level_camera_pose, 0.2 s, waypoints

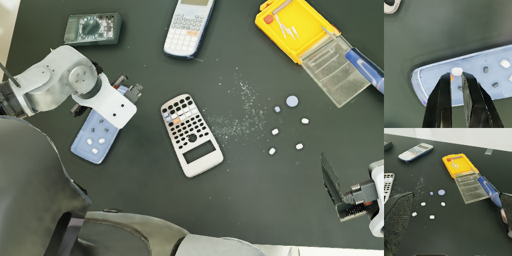R 79 540 154, -27 27 92, 96 2 28, 82. L -324 666 296, -1 100 -1, -65 -2 -76, 9. Camera 702, -24 91 34, 97 25 0
R520635288473527592596502528082 L419666324499600499435498424009

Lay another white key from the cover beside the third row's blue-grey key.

L434665324499600499419499442003
